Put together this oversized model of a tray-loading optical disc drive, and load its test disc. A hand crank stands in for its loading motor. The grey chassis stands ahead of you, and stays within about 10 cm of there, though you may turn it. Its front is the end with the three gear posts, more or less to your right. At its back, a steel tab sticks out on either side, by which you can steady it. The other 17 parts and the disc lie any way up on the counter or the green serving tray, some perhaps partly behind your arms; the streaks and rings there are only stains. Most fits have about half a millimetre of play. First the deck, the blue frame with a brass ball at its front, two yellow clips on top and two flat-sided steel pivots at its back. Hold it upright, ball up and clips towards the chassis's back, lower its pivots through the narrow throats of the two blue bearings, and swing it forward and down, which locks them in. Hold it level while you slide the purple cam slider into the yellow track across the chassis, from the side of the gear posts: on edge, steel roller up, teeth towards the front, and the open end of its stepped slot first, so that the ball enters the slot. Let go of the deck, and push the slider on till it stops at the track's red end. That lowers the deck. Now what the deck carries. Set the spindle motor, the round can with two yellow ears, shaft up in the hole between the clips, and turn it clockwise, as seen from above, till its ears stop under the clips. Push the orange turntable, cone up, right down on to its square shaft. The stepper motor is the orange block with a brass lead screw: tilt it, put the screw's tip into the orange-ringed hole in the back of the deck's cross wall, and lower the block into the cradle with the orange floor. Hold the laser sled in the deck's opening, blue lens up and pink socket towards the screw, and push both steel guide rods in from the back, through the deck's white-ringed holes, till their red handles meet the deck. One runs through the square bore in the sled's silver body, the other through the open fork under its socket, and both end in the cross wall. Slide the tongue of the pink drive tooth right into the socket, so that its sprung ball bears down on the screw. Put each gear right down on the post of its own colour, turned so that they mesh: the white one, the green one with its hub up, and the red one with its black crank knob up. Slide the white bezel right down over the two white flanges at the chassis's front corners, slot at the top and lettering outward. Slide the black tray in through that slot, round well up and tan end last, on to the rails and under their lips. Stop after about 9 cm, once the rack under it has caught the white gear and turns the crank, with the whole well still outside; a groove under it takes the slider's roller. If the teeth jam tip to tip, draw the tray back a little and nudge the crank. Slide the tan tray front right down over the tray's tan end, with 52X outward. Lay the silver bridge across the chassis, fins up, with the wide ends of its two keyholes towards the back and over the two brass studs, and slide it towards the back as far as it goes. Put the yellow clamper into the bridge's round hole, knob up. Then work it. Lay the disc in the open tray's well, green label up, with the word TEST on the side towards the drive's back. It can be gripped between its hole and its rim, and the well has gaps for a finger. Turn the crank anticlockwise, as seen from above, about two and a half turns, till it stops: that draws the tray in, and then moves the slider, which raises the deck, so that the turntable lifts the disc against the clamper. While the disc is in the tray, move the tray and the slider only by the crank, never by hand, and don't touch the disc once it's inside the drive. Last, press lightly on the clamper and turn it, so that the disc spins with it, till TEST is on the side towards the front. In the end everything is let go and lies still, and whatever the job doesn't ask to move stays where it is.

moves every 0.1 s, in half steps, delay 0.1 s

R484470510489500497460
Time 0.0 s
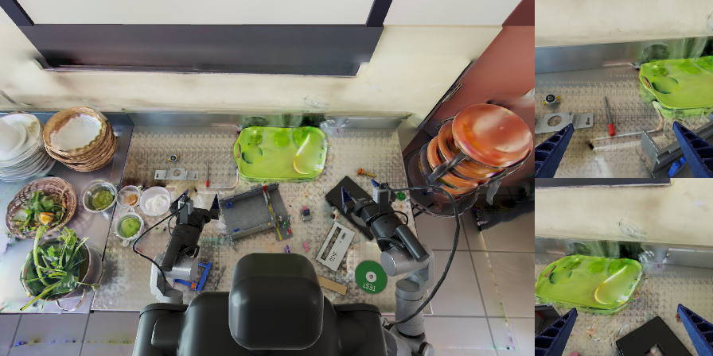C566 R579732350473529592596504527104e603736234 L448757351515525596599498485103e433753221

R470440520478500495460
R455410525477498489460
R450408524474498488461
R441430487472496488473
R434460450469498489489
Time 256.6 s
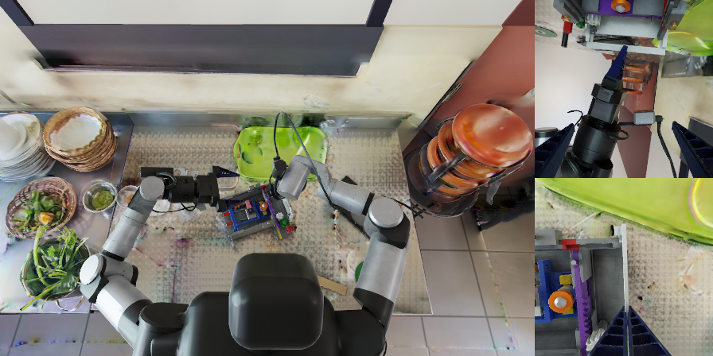C566 R522773355492597525594499535004e577688305 L485742349591538515478515596101e398720276

R502514501
R502516500
R502514500
R502508500
R502506500
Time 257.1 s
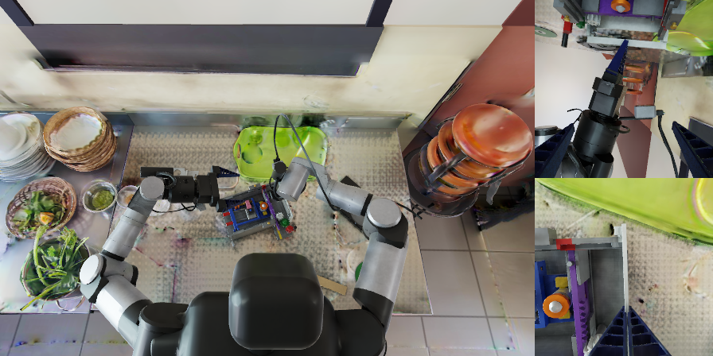C566 R522776355492597525594499535004e577690305 L485742349591538515478515596102e398720276

R502506500
R500500500
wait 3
R500500500500500500522
R500500500500500500522
R500500500500500500515
hold
hold
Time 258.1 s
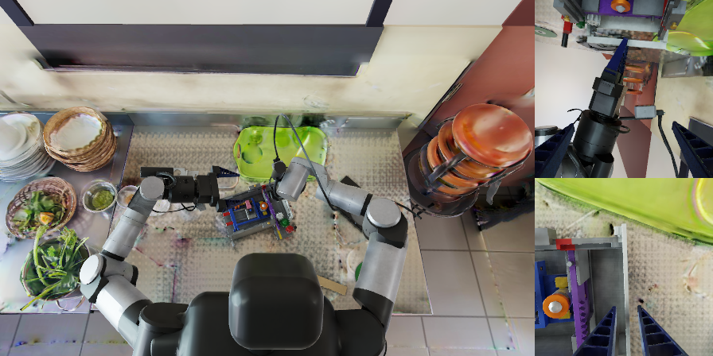C566 R522776355492597525594499535023e577689305 L485742349591538515478515596102e398720276

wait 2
R501482496
R504464491
R514454488502504500500
R523456484502508500500
R563486479504524499500
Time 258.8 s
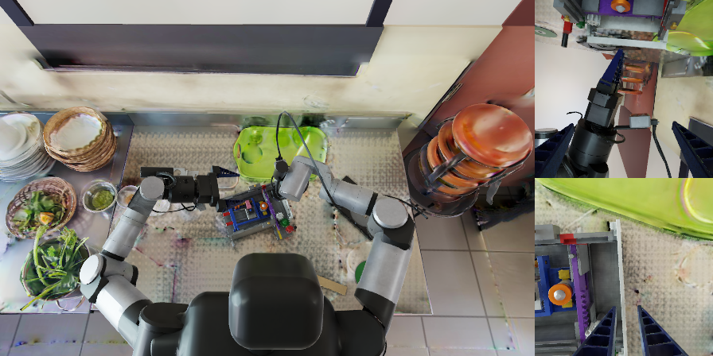C566 R525769352493597525595498532023e583686302 L485742349591538515478515596102e398720276

R599512476505538497500
R619528471503544495500
R617528472505544497500e572516456
R621530471505546495500e569518452
R618530467505546497500
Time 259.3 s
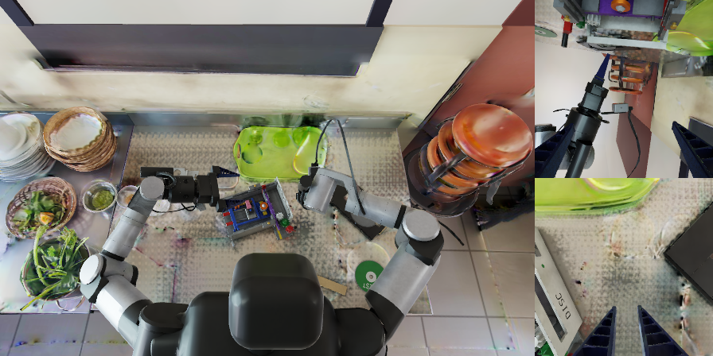C566 R551773347507595530600495495024e597685294 L485742349591538515478515596102e398720276

R619526473510544498500
R621530471510544498500
R620530469512544497500
R620530469514544497500
R618530469514544497500e540508443
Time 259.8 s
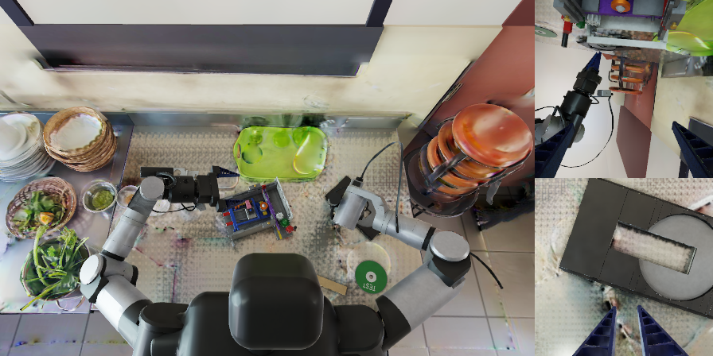C566 R586781340524591535586496449024e612686280 L485742349591538515478515596102e398720276

R618530469514544497500e534510446
R591522478512536499500
R570516483508526498500
R535506493504512499500
R514502497
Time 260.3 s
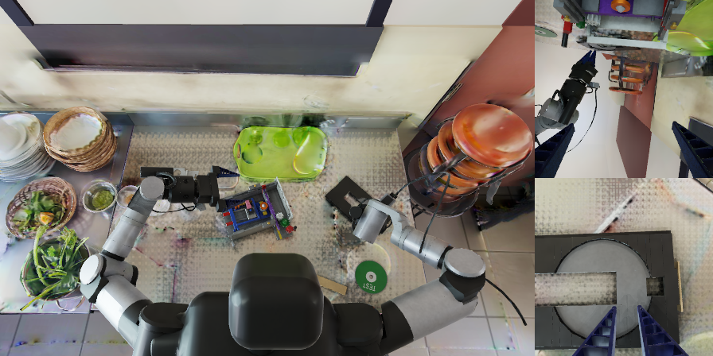C566 R607786335535587534569500428024e618687271 L485742349591538515478515596102e398720276

hold
hold
hold
R504504501500500500521
R507508502500500500521
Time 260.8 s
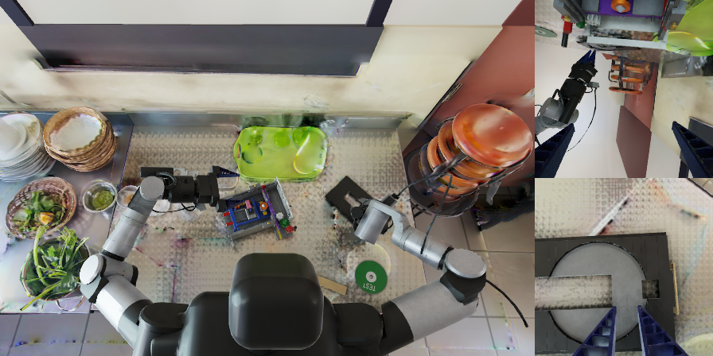C566 R608786335535587534569501428033e618687270 L485742349591538515478515596102e398720276

R507510504500500500511
R503508503
R505510503
R505512503
R505512503
